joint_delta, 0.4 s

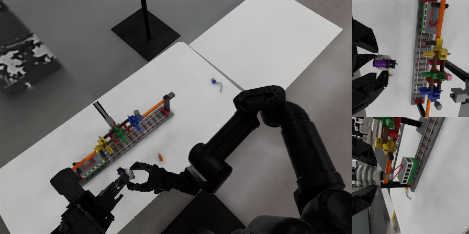R joints 106 -138 -75 -127 89 -8 58, 441 51 226, 70 46 -55, -55 83 0, 36. L joints -74 58 -73 -120 156 28 66, 436 88 306, 34 -35 -87, -13 -94 33, 35. Camera 242 6 1053, 28 -27 -92, -69 -72 0

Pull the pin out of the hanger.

R500500500500500500500464 L503497498503495499497501
